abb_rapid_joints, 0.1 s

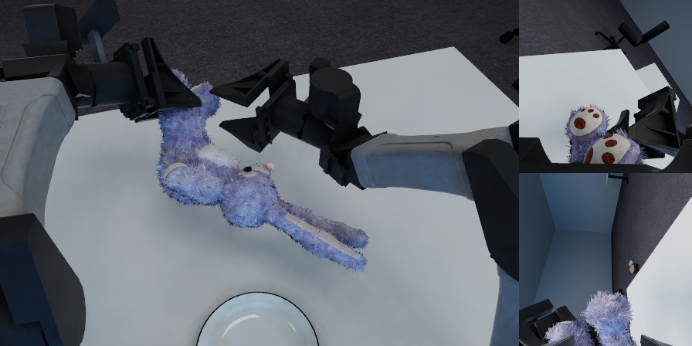R joints 17 112 69 39 -21 83, 500 8 201, 78 62 -7, 1 -12 -99, 74. L joints -5 122 118 -37 54 -10, 494 66 224, 38 -84 -39, -53 -54 66, 44. Camera 4 76 645, 61 -16 -78, -26 -97 0
T_ROB_R: MoveAbsJ [16.6,111.6,68.8,38.7,-21.5,82.6], vmax, fine, tool0;
T_ROB_R: g_MoveTo 73.7;
T_ROB_L: MoveAbsJ [-5.0,122.1,118.0,-36.5,53.9,-10.4], vmax, fine, tool0;
T_ROB_L: g_MoveTo 44.4;

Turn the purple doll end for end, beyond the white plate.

T_ROB_R: MoveAbsJ [16.3,113.3,68.9,40.6,-23.1,83.3], vmax, fine, tool0;
T_ROB_R: g_MoveTo 73.6;
T_ROB_L: g_MoveTo 0.0;
